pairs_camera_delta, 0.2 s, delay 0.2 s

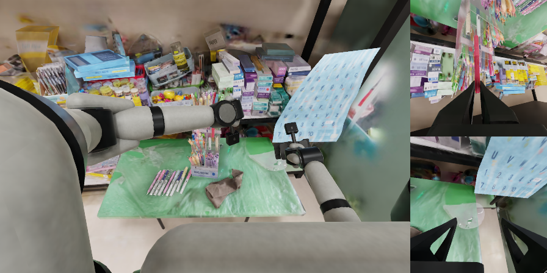R 365 47 800, 17 -8 98, 97 -16 -18, 90. L 38 -79 682, -33 0 94, -90 30 -31, 10. Base. Camera 781, -2 -70 -71

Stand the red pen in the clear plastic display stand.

R: grip=-1 | L: position x=+1 y=+8 z=+14 rotation rx=+0.3 ry=-0.3 rz=-0.6 grip=-5 | base forward=+0 left=+0 turn_left=+0.0
